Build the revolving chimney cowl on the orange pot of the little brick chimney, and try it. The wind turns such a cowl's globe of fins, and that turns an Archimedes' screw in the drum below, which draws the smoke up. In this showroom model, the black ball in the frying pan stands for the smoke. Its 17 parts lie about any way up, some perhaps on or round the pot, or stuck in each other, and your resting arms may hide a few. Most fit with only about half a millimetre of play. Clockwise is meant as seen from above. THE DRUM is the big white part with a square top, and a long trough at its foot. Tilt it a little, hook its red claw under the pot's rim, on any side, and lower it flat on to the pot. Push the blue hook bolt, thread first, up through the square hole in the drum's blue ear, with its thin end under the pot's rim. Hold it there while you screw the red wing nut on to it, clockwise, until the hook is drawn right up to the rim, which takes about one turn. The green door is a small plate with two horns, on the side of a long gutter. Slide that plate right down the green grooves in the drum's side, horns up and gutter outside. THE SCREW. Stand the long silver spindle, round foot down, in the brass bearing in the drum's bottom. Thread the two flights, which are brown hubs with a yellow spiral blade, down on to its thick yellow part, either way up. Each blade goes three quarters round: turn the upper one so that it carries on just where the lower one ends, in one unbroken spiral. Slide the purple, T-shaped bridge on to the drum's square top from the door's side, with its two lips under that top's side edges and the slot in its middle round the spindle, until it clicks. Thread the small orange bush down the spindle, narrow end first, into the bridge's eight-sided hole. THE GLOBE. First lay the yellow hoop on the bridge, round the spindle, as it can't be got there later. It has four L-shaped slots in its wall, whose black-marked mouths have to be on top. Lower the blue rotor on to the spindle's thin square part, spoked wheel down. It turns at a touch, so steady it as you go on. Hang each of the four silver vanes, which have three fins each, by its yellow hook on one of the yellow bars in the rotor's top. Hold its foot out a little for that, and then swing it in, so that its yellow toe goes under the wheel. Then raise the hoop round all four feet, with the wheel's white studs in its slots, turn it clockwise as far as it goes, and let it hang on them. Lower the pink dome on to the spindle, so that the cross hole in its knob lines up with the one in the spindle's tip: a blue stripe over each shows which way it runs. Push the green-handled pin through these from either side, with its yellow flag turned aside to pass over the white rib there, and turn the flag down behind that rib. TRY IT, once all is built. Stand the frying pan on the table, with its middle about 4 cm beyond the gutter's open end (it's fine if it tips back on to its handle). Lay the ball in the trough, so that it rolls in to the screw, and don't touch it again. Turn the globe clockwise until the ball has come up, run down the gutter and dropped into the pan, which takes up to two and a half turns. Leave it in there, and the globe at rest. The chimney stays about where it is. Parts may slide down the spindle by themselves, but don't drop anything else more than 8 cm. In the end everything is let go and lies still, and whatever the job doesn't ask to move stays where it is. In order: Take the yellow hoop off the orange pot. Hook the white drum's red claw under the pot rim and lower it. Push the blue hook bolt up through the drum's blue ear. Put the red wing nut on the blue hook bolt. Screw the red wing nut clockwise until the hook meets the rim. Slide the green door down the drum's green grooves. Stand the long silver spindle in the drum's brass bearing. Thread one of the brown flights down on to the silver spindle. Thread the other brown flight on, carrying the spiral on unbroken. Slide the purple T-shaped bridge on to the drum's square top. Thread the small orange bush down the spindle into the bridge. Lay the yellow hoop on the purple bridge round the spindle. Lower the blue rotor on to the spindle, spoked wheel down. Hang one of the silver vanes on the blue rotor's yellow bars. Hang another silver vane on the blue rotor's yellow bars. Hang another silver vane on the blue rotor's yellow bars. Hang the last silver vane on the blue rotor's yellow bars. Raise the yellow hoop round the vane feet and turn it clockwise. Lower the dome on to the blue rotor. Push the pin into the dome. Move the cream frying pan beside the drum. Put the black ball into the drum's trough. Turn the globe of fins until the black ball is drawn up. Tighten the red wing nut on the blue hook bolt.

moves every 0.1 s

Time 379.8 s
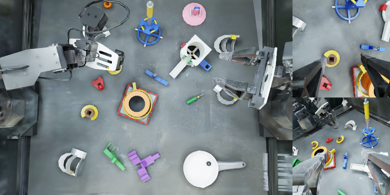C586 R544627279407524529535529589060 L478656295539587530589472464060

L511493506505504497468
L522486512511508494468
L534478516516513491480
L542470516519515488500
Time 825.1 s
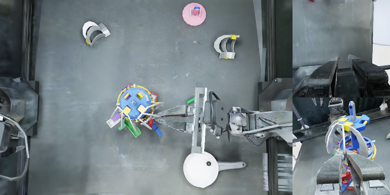C586 R507628249402518506510518598002 L430625234540589480503477403014

R500496502503500498499
R499496502504500498499
R499496501503500498499
R498494501503500499499
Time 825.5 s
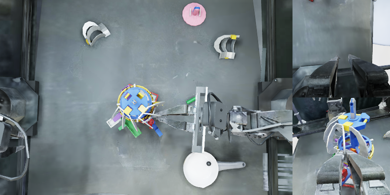C586 R507629249403522507510512599002 L430625234540589480503477403014

R498493501503500499499
R498493500503500499499
R499495500502499500499
R499497501500498500499
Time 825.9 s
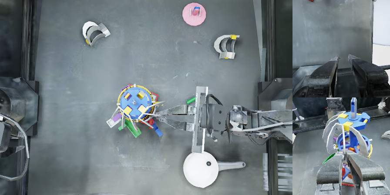C586 R508629249403525507509509599002 L430625234540589480503477403014

R499498501
R499499502500498501499
R499500500
R499501502
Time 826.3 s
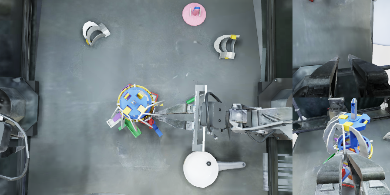C586 R507629250403524504507509599002 L430625234540589480503477403014

R500503500501499501499
R499504500
R499504499503500503499
R499505499504501505499
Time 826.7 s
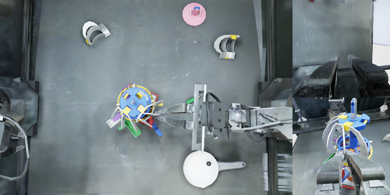C586 R507629250402521505506507600002 L430625234540589480503477403014

R498505499505501506499
R498504498505501507499
R498503500505501507499
R499504499505500507499
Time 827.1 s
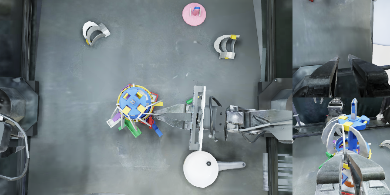C586 R506630250401512507507502600002 L430625234540589480503477403014

R500503499504500504499
R500503499
R500502499
R500503500
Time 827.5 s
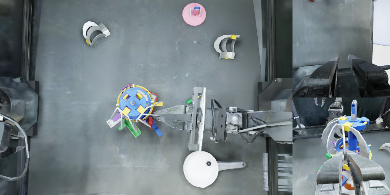C586 R506630250401509507507500600002 L430625234540589480503477403014

R500503500
R500502500
R500502500
R500502500
R500503500
R500502500
R500502500
R500503500
R500502500
R500502500
R500503500
R500502500
R500503499
R500503500
R500503500
R500502500
R500503500
R500502500
R500502500
R500503500
R500503500
R500503500501500500514
R500503500501500500513
R501503500501500499510
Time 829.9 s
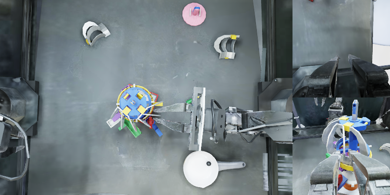C586 R506631250401509507507500600013 L430625234540589480503477403014

hold
R501503500
hold
hold
R510499499
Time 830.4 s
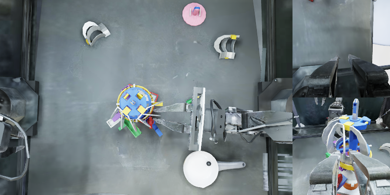C586 R506631250401510507507499600014 L430625234540589480503477403014

R519496499
R525495501498502500500
R527496504497503500500
R526501516496508499506
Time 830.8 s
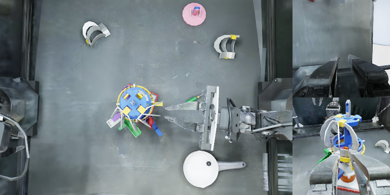C586 R514630252401510511511501599015 L430625234540589480503477403014

R525505525494512497506
R525510539492518496500
R525515546491522495500
R529521554490527494500
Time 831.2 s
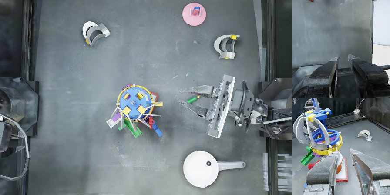C586 R523633265406516531532509594019 L430625234540589480503477403014

R533525559489530494500
R539529556488531492500
R543531554488531492500
R549533547487531491500
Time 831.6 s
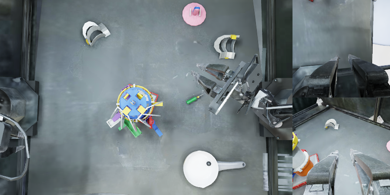C586 R534641282422528556561516578019 L430625234540589480503477403014

R553534543487531491500
R556535534487530490500
R559536529487529489500
R560536521486528489500
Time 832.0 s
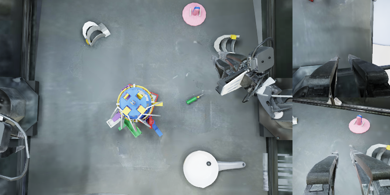C586 R555653295454548575588517544019 L430625234540589480503477403014

R560535516486528489500
R554535510487525490500
R550533506487522491500
R539530506490516492500
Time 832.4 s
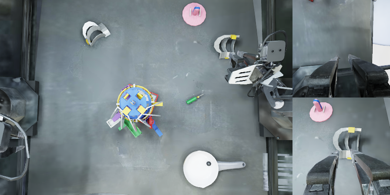C586 R572664299481563575598513514019 L430625234540589480503477403014

R530526507493513494500
R520522508495508495500
R513520509496505497500
R507514506498502498500
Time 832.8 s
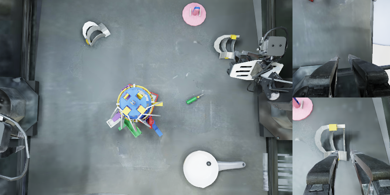C586 R578671302491568573599510503019 L430625234540589480503477403014

R505508503
R503504500
R504503500
R504503499
R503503500
R504504500
R503503500
R503503499
R504504499
R504503499
R504503500
R504503500
R504504499
R503503500
R504503500
R503503500
R504503499
R504503500
R503503500
R503503500
R504503500
R504503500
R503503500
R503503500
R502509506
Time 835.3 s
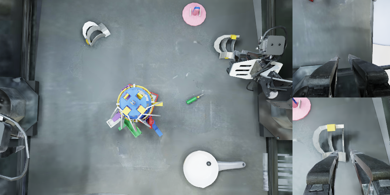C586 R578672303491568573599510503019 L430625234540589480503477403014

R501515512
R502513510
R502512510
R500512510
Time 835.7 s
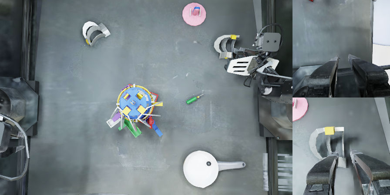C586 R578676306491568573600509503019 L430625234540589480503477403014

R501513511
R500508507
R499507506
R498506506
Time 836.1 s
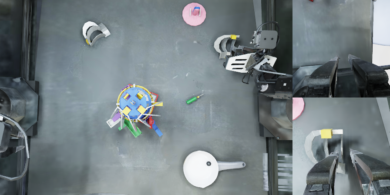C586 R578679309492568572600509503019 L430625234540589480503477403014

R499507507
R499507507
R498506507
R499506506
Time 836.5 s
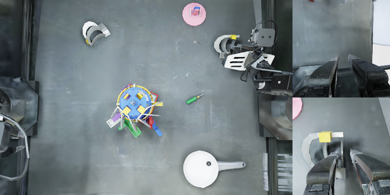C586 R578681311492569572600508503019 L430625234540589480503477403014

R499504504
R500502502
R500502501499500499481
R500501501499501499481
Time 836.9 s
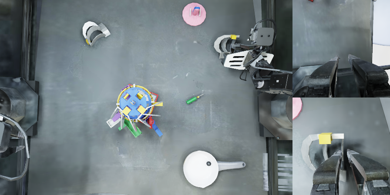C586 R578681311492569572600508503005 L430625234540589480503476403014

R501502501499501499492
hold
hold
hold
hold
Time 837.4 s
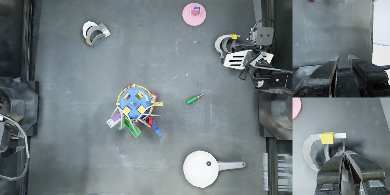C586 R578681312492569572600508503002 L430625234540589480503476403014

hold
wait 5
R496490501501498500499 L513504500499498497500
R491480503502497501499 L526506500498495493500
R480472506503494503499 L538510503497493491500
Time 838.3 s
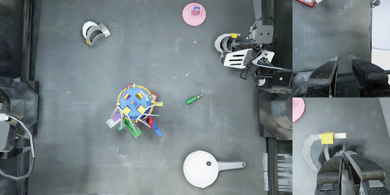C586 R576678312491569572600507506002 L435626233545587479504474403014

R470469508504492504499 L543511506497492490500
R455469509505486505499 L547511512497491488500
R444468510507482505499 L549512516497490487500
R435467510510478505499 L549512523498488485500
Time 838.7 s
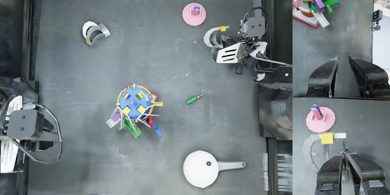C586 R562669316476564573597509523002 L452630237559579482511470405014

R430466510512476505499 L549512528499487484500
R426467506512474503499 L546510535500487483500
R424467502513473503499 L543510541501486483500
R424466498514472502499 L536509547502485483500
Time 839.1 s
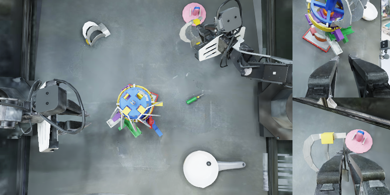C586 R542660319456554572587507548002 L466634247573568491519467408014

R424465495515471501499 L531507550504485484500
R425464491516471500499 L524506553505485485500
R428464489517471500499 L519505554506485485500
R433465487518473499499 L511503552506485486500
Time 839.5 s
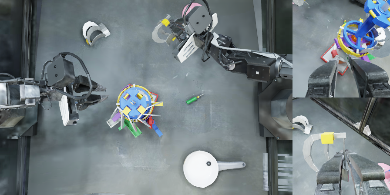C586 R517651318434544561566495575002 L476637264584554508530467411014

R437467486518474499499 L506502550507486488500
R445469486517477498499 L501502545507487489500
R450471485516479498499 L499501542507487490500
R459474486515482498499 L495500538506489492500
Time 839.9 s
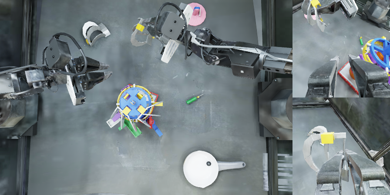C586 R499644315421537549542476587002 L478639280588541526540469414014

R464476487514484499499 L494499534506490493500
R471478490511488500499 L492500529506491495500
R474479490510490501499 L492499526505492495500
R482483491506493502499 L494498516503495497500
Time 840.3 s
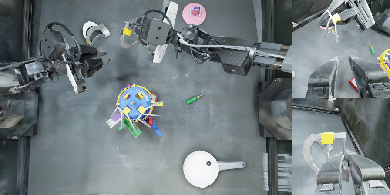C586 R489641313415534540526461588002 L476639291586533538547471417014

R489484493503496503499 L496498508502497498500
R493486494501499503499 L497499503
R494486494500499503499 L498499501
R494485495500499504499 L498498501
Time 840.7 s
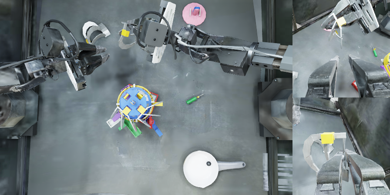C586 R488640312415535539524459588002 L476639293586532540549471418014

R494486494500499504499 L499498500
R494486495500499504499 L499498500
R495486496500500504499 L499498500
R494486495500500504499 L498498501
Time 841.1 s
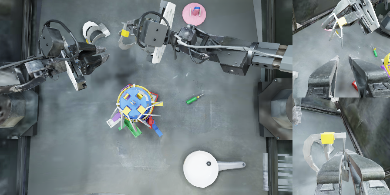C586 R488640312415535539524459588002 L476640293586532540549471418014

R495486496500500504499 L499497500
R495486495500499504499 L498497501
R494486495500499504499 L498497501
R494485495500499504499 L498498500
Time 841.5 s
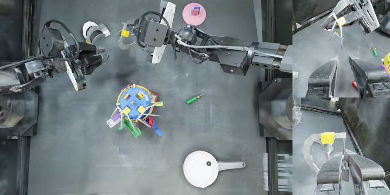C586 R488640312415535539524459588002 L476640293586532540549472417014

R495486496500499504499 L498497501
R495486496501499504499 L498498501
R495486497501500503499 L498498501
R495486497500500503499 L499497500
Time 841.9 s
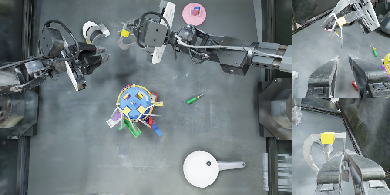C586 R488640312415535539524459588002 L476640293586532540549472417014

R495487496500500504499 L498497500
R495486495500500504499 L499497501
R495486494500499504499 L498498501
R495486495500499504499 L499498500
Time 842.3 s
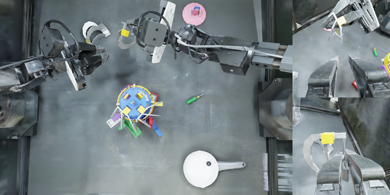C586 R488640312415534539524459588002 L476640293586532540549472417014

R495486495500499504499 L499498500
R495486496500500504499 L499496501
R495486496500500504499 L498497501
R495487496500500503499 L498497501
